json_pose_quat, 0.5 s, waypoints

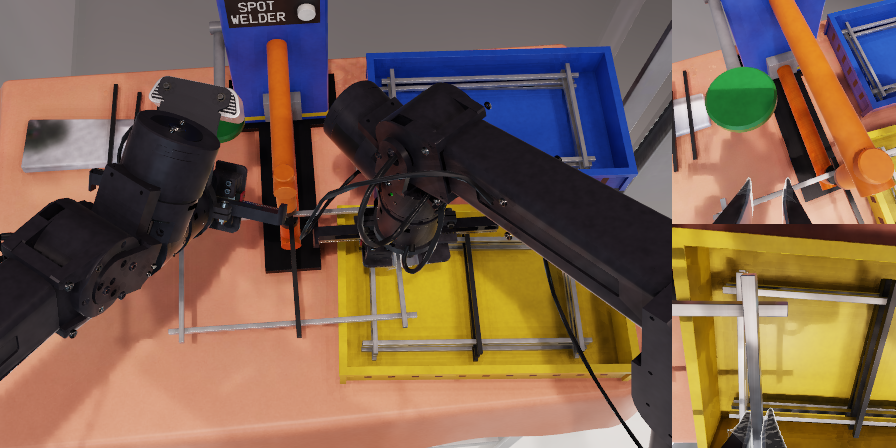R 300 -94 106, -1 1 -100, 0 -100 -1, 5. L 364 79 198, 66 -22 -72, -31 -95 1, 15. Camera 1 -3 868, 41 -4 -91, -8 -100 1
{"right": {"position": [0.300, -0.094, 0.106], "rotation": [0.005, -1.000, 0.002, 0.005], "gripper": 0.005}, "left": {"position": [0.364, 0.079, 0.198], "rotation": [0.064, 0.915, -0.145, 0.370], "gripper": 0.015}}

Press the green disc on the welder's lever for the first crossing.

{"right": {"position": [0.300, -0.094, 0.107], "rotation": [0.004, -1.000, 0.005, 0.003], "gripper": 0.000}, "left": {"position": [0.435, 0.079, 0.186], "rotation": [0.093, 0.899, -0.214, 0.369]}}
